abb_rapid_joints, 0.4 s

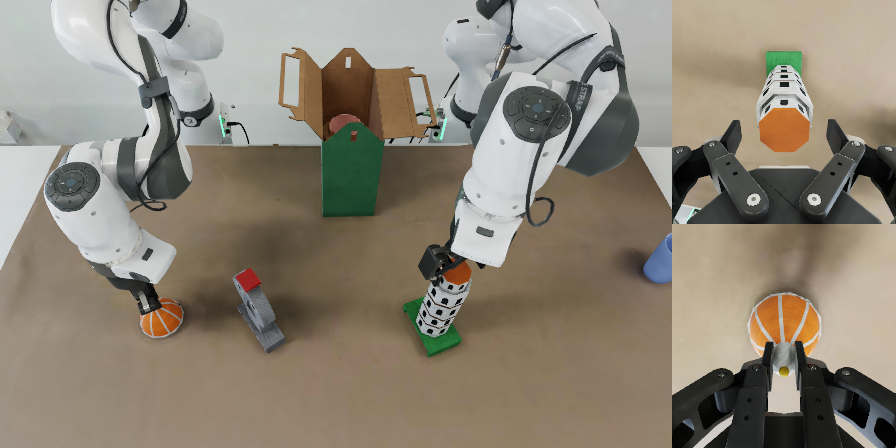R joints -6 24 11 -98 -5 121 -109, 659 -358 84, 0 -1 -100, 90 45 0, 20. L joints -7 34 -24 -62 13 94 -45, 682 188 228, 0 -1 -100, 36 -93 0, 86. Camera 1045 -31 878, -58 3 -81, 2 100 2
T_ROB_R: MoveAbsJ [-6.1,23.8,10.6,-97.9,-4.9,121.1,-109.1], vmax, fine, tool0;
T_ROB_R: g_MoveTo 20.1;
T_ROB_L: MoveAbsJ [-6.6,33.9,-24.1,-62.0,12.8,93.7,-45.5], vmax, fine, tool0;
T_ROB_L: g_MoveTo 86.4;

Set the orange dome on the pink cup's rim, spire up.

T_ROB_R: MoveAbsJ [-6.1,21.3,11.1,-97.2,-4.4,118.0,-109.8], vmax, fine, tool0;
T_ROB_R: g_MoveTo 0.2;
T_ROB_L: g_MoveTo 86.7;
